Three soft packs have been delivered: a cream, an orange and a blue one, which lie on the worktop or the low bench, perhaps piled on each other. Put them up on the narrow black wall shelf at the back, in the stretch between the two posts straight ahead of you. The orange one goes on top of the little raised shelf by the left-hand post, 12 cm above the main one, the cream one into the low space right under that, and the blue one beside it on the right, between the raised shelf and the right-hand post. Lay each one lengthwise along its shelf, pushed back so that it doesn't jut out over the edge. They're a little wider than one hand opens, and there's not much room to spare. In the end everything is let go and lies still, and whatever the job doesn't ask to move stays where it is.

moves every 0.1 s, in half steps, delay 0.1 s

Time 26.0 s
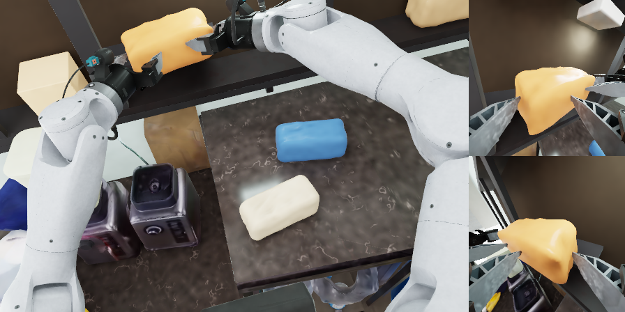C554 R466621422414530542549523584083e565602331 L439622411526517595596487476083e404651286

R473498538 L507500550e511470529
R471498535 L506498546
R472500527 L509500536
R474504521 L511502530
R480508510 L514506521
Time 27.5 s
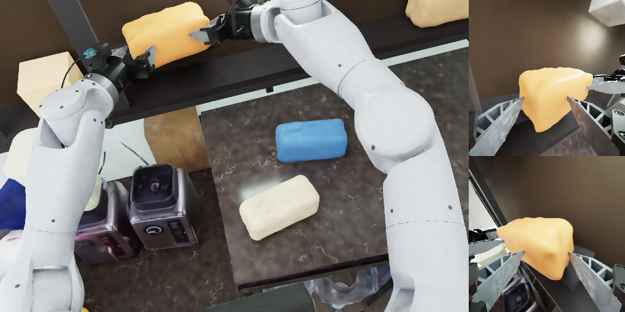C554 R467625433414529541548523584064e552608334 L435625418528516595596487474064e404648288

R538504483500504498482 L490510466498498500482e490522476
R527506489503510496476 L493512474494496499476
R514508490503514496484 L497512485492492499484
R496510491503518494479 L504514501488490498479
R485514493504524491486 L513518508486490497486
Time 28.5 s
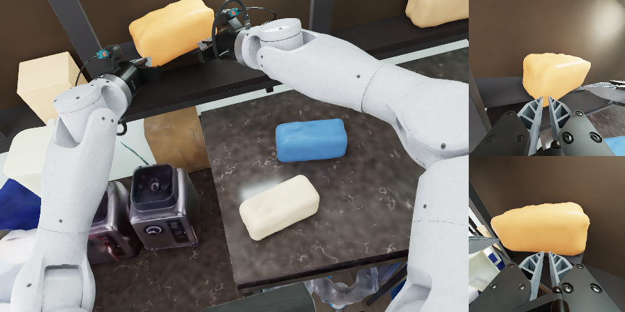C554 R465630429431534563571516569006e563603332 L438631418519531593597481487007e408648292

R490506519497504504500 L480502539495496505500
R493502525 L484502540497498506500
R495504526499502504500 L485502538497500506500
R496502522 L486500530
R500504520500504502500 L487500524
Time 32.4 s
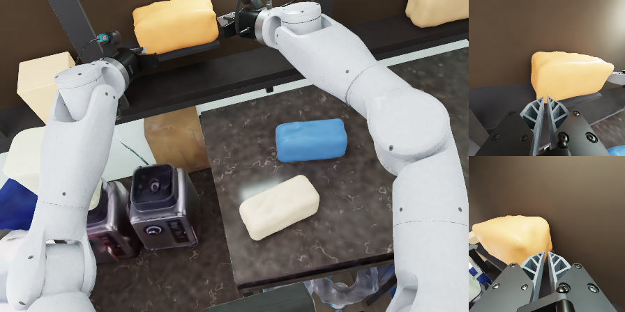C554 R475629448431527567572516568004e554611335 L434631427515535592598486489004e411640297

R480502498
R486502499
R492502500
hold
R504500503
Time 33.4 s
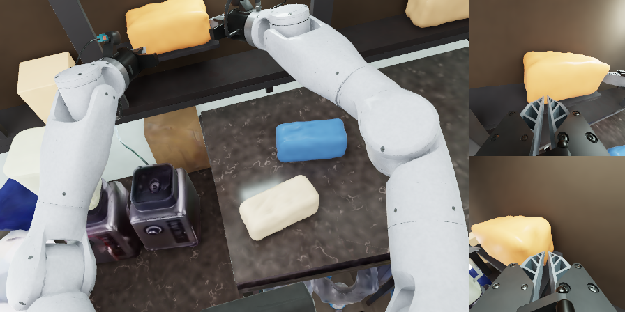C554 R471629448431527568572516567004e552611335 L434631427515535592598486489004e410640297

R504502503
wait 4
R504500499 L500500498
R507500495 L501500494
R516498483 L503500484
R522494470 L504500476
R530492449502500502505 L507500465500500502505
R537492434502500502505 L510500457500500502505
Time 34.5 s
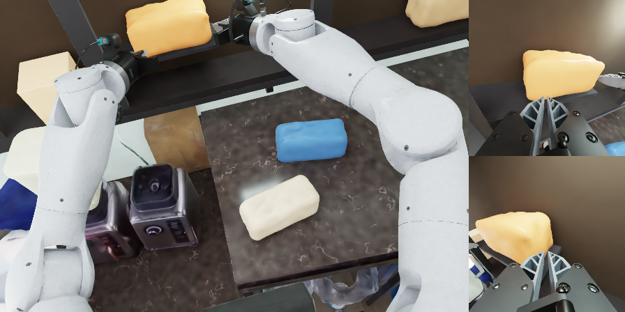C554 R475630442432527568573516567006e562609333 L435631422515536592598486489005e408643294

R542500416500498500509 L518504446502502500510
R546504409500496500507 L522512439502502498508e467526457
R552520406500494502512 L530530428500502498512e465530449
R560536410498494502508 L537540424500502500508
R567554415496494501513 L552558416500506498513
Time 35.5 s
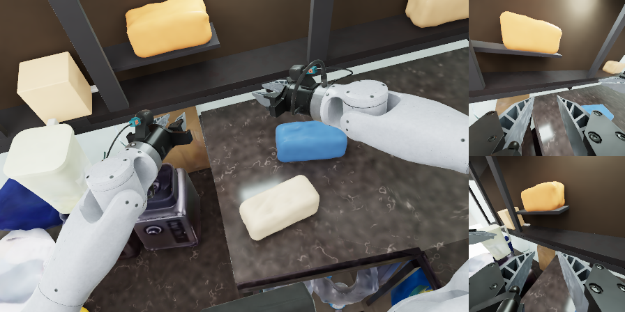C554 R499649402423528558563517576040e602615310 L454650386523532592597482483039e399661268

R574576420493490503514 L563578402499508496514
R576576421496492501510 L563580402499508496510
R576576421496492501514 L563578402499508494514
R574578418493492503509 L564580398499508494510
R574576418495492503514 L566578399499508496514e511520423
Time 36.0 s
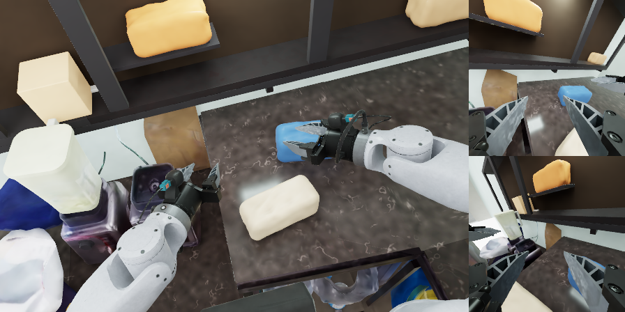C554 R517667381417528549555520581061e614623292 L469667362529528591595478477061e397667249

R574576418496492501510 L566580399497508495510e514520425
R565574425494492501512 L566574409497506493512
R554570431494494501508 L564572419497508493508
R537558444496496499508 L554560439497506493508
R525548454498496500500 L545550456497504495500
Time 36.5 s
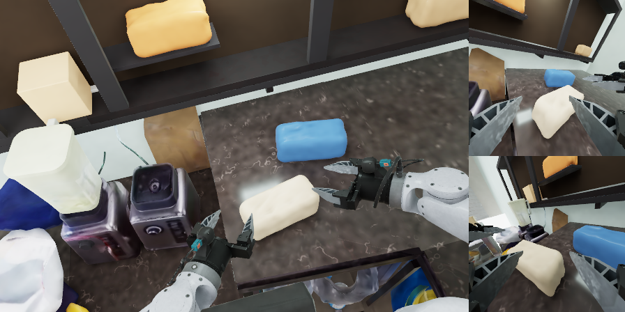C554 R532686361413529541548523585080e618627277 L485685340536526590592475471080e400671234

R510530471 L531532477
R499522484 L520520492
R495508493 L510508500
R497504495 L504504501e509508494
hold
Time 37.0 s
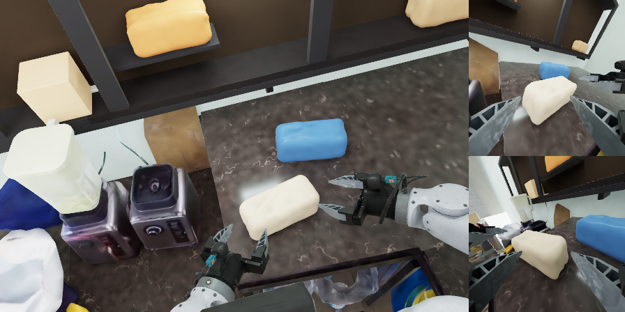C554 R533690358413529540547523585082e618627276 L490690337537527589592474470082e403673232

hold
hold
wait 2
R496504499 L502504502
R496510501 L501508504
R493520505 L502518511
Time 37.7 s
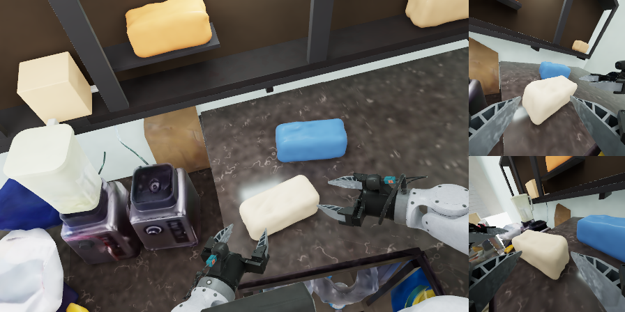C554 R533690357413529540546523586082e618627277 L490690337537527589592474470082e404674232

R488528508 L503526515
R482538509 L505536519
R480544508 L506542522
R479544504 L508540522
R477542502 L510536520
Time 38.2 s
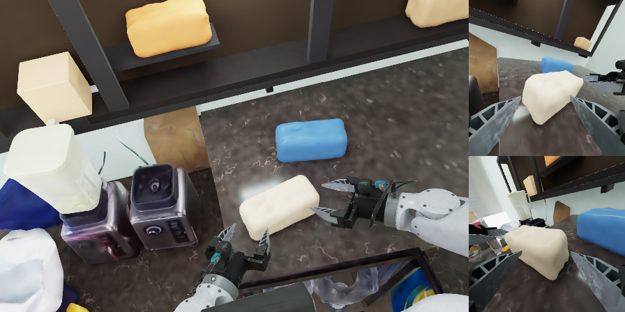C554 R529699360413529540547523585082e616626287 L491700342537527589592474470082e407677234

R476532498 L515524517
R477522494 L518518514
R479512492 L520508512
R479506492 L521502510
R479500490 L519498510e522516502
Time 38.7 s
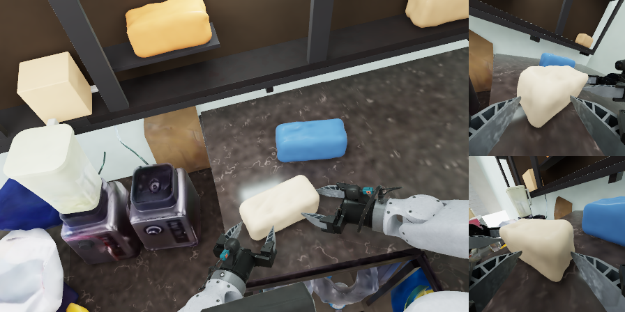C554 R524704359413529540547523585082e613627294 L495704345536527589592474471082e411681236

R480498488 L517498507e520514500
R478492488 L515492507
R476488489 L511486506
R470476496 L502474511
R465464502 L495462513
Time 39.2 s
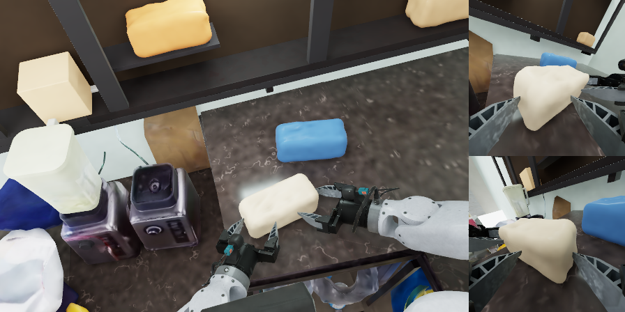C554 R523704360415531542550522584083e613626295 L495704347535528589593475472083e413683237

R453448511501496504500 L483446523
R446442518501496504500 L476440532
R438436527501494504500 L468434539
R431434530501494504500 L464434542
R427434533503494505500 L459434545504502499500e490494519
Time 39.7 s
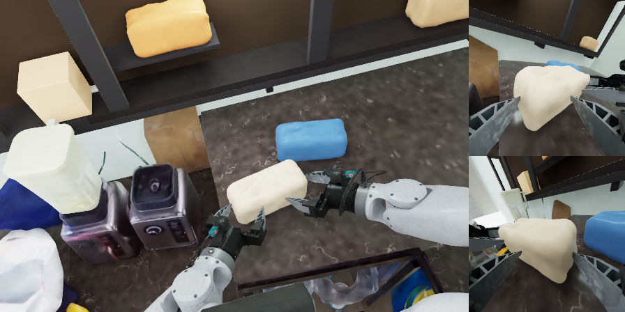C554 R514693368415531543551524583083e611625298 L486693356535529589593474472083e410680242

R425436533503494505500 L459434547e494496519
R425438533504494503500 L459436547
R427438533504494503500 L460436549502502498500
R427438533502494502500 L459436547
R427438533502494502500 L459436547
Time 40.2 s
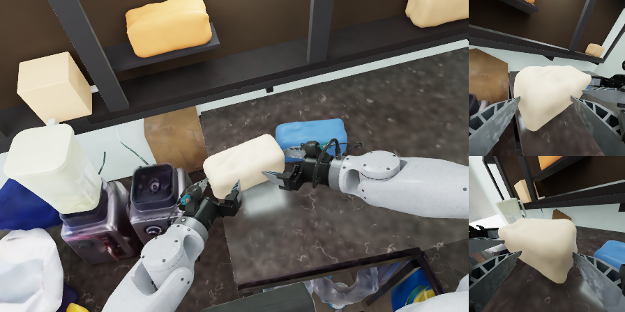C554 R500681380416531544552524582083e605622307 L473681368534530589593475473083e407677248

R425436533504494503500 L459436547
R425438531504494503500 L459438547504502499500
R425438531502494502500 L459438547e499492536
R427438531 L459438547e501492539
R427436533504496503500 L459438547503500496500
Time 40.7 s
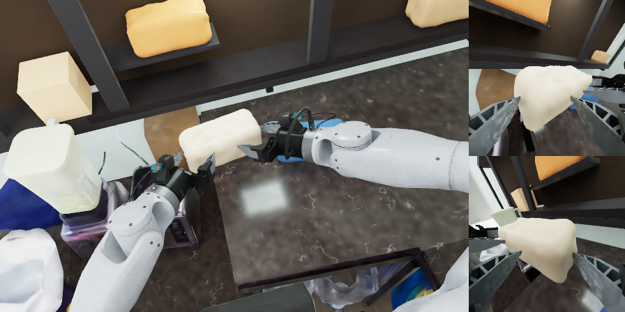C554 R487669391416531544552524582083e596618317 L459669380533530590594476474083e404673256

R427436533 L459438547
R427438533 L460438547
R426438535 L460438547502502498500
R429438531 L463440546
R434440528502496502500 L467442543
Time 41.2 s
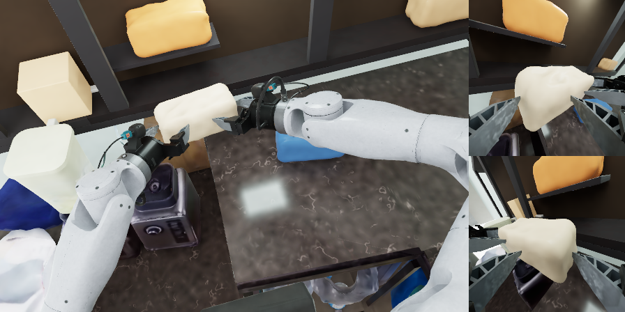C554 R474658403416531545553524582083e585615325 L446657392531531590594477475083e402668265

R441448521 L475450534
R448456515 L482458529
R460468505 L494470519
R470474498 L502476511e488474512
R477482492 L511486504e489480506
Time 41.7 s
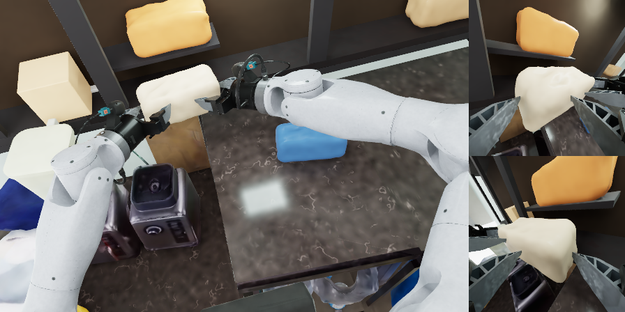C554 R467651409417530546553523581083e577613329 L439650398531530590594476476083e401663271

R480484488 L513490498
R482486486 L517492497
R482486486 L517492497
R482486486 L517492497
R484486487 L517492497
R484486487 L517492497
R484486487 L517492497
R485486485 L517492497
R485486485 L517492497
R484486487 L517492497
R484486487 L517492497
R484486487 L517492497
R481486492 L516494503
R480488498 L515494509500504500500
R477490512 L512496525
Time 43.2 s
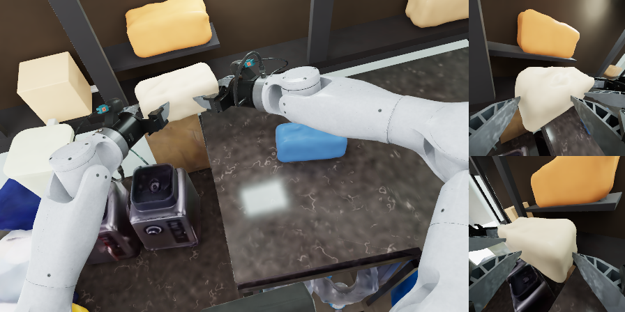C554 R466651410416531546553523582083e575613330 L438650400530530590594477476083e400660273

R475492524 L510498534
R471494533 L508498544
R470494539 L505498550503502496500
R470494539 L507496550
R471494537 L507494548
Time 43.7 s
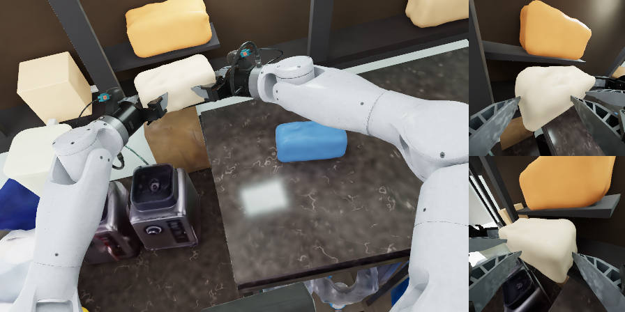C554 R463652421416530545553523582083e566616333 L435652411530530590594477476083e403658280

R472494527 L509494540
R474496521 L510494532
R478498510 L510498520
R481500503 L512498512
R488500498 L511500504
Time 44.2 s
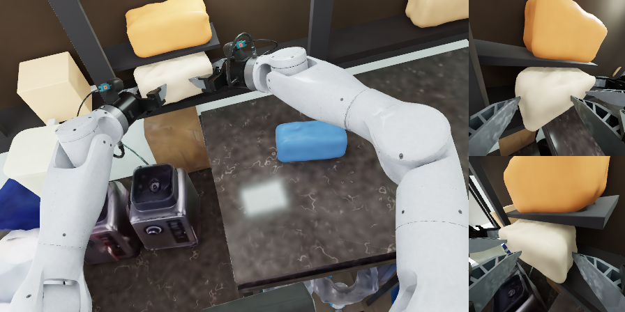C554 R461653428416530545553523582083e558618335 L433653418530530590594477476083e405655285

R493500497 L508498500
R500500498 L501498496
R506500499 L493500493
R513500494500498500493 L488502486500502500493
R522502494500500500493 L486502479500502500493
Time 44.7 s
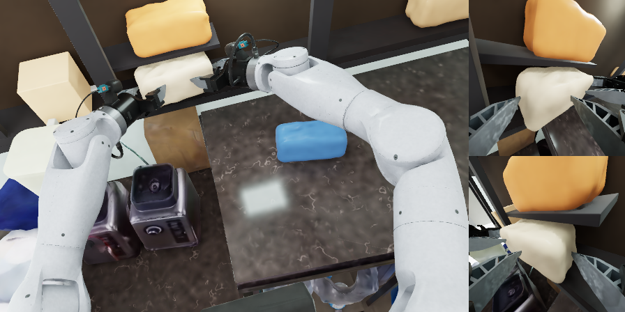C554 R462653429415529544551524583082e558619336 L433653417532530590594476474082e404655284

R529502487500500500482 L488504469500500500482
R534502482500502500485 L489506463500500500485
R535502478500502500476 L493508460500500500475
R533504476502502500483 L493508460500498502482
R520506481502508498476 L499512471500494502476
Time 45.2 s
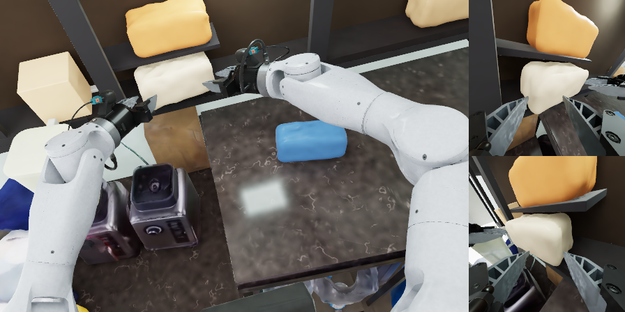C554 R469655423415529544551523583049e567618334 L431655408532530590594477474048e401657277

R507510485501514496483 L505514483500492502484
R486512487503518494477 L514516499499490504477
R475514491503522493485 L521516510499486506484
R467514494501520492483 L525514519499488506482
R462512495503518493489 L527516521497490504489
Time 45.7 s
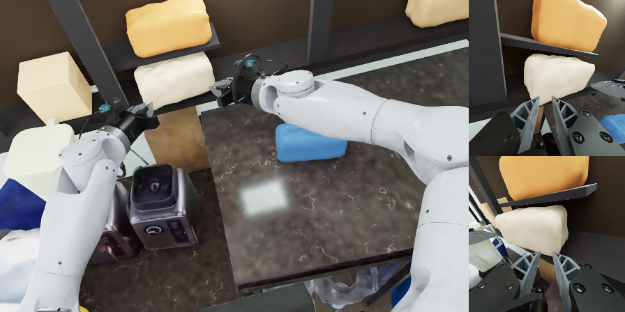C554 R467660422427534559567518572015e569618333 L433659409521532592597481485015e403661276

R468506506503514496492 L511512529497492504493
R470504509500508500500 L504506533499494504500
R481502523 L493502539499496504500
R485500528499502504500 L492498543499500504500
R486498530 L488496542499500504500
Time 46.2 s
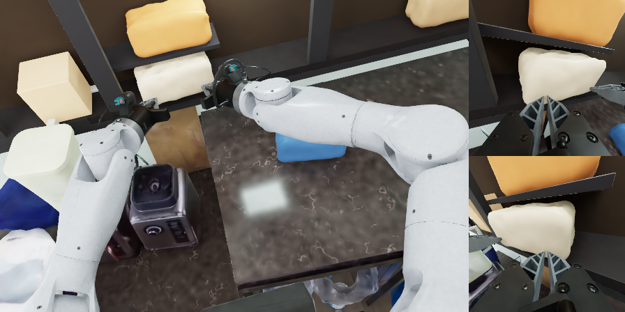C554 R462661426432533565572516567004e563619335 L433661417516535593598484490005e408660283

R486500530497502504500 L486496542499500504500
R487498526 L489496539
R489498524499500504500 L489496535502500502500
R492498521 L493496525
R495500517 L496498520
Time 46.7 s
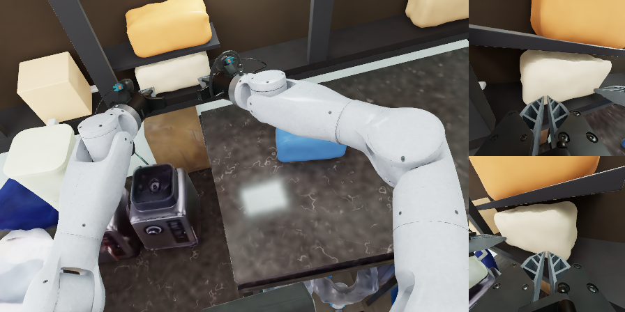C554 R459660432431532565572519567004e557621336 L431661425515535592598486489005e410655290

R494500509 L498498512
R495500505 L499498508
L499498504
hold
hold
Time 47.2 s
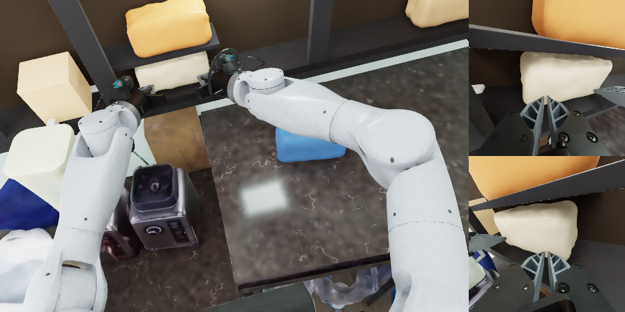C554 R459661434431532565572519567004e555622336 L430661427515535592598486489005e411654291

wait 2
R503498493 L501498492
R507498483 L503498484
R515498464500502500506 L505500464498500500505
R521496451500502500506 L504504448498500502505
R539500436500498500511 L518506436500502500510
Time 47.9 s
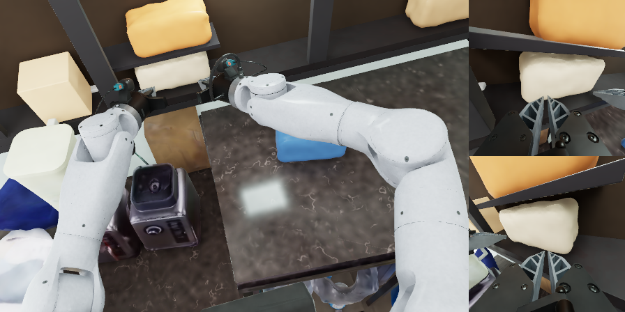C554 R460661427432533565573520566007e562621334 L432660422515535593599487489008e409657287

R558502432502500500509 L529512430500504498508
R586514443500502502514 L552522441498510498513
R601522450500500502509 L566530451498512498510
R626530469500500502514 L584536467499516496515
R635534475499500504510 L594542475499518496511
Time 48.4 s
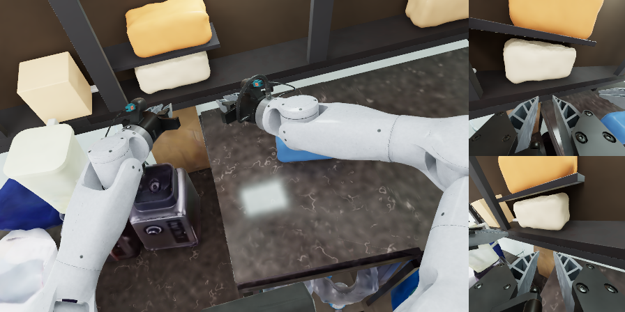C554 R479665412429531564570520568027e583620326 L445665409523534591597485481027e408664279

R646538483499504504516 L603542481501518496515e533536498
R645544478498504502511 L608542480501520496511e538536501
R644544480498502502515 L608542480499520494515
R644542480499502504510 L601540481499518494511
R646542481499504504515 L604542479499520494515
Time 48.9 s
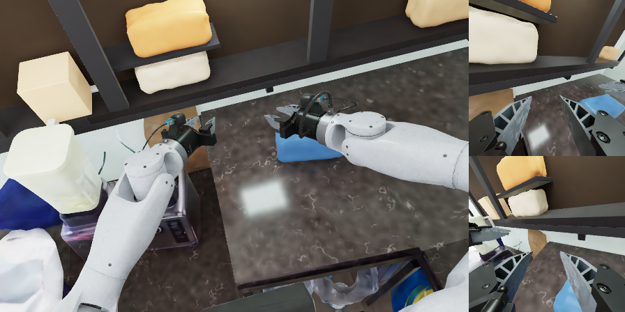C554 R512674407428529563569523569051e602623311 L470674405539532586592482466051e414670279

R646544481498504502511 L602546479499520496511
R646542481498502502515 L598544478499518496515
R646542481500502502510 L600544478499518496511e544524504
R632544480500504502514 L597544480499518496514e546524505
R616546479498504502509 L595544479497516493509
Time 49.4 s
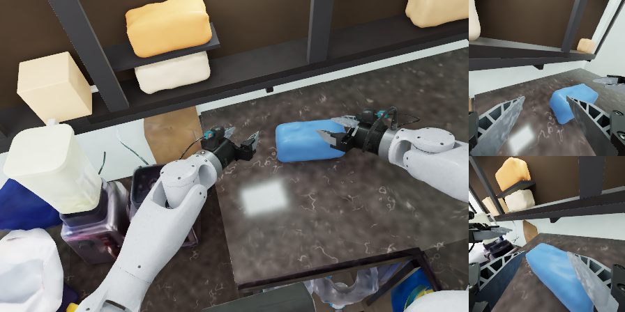C554 R545683402427526563568525569073e611626299 L495683400554530579584479451073e422674281

R583540483498502502509 L576538484499512496509
R561536489498502500505 L563534488498510498505
R526526493 L540524491
R507520495 L527516495
R496510497 L511508498
